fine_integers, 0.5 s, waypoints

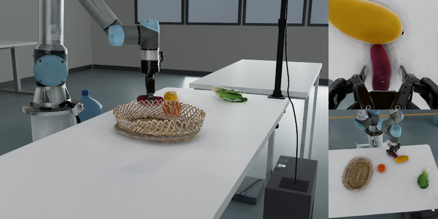R 256 309 19, -1 0 -100, 84 -54 -1, 72. Camera 1489 -601 363, -76 61 -24, 62 78 0
25639,30928,1919,-27523,-15063,64,7167

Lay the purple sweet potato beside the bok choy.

25637,30927,1789,-27527,-15068,-23,3171
